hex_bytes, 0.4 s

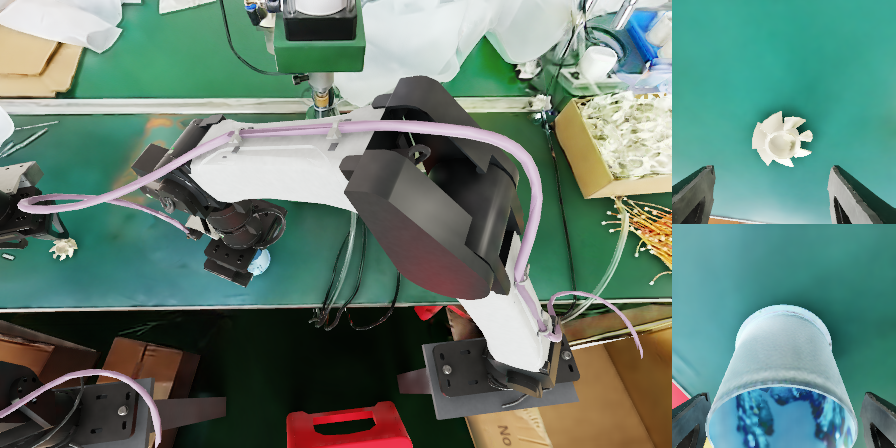R -118 540 199, 6 100 -3, 40 1 92, 75. L -460 529 221, 1 100 0, 97 0 24, 57. Camera 580, 1 90 43, 100 -2 0

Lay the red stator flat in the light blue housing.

7F880679A8038027EE2608008008008008008005F7
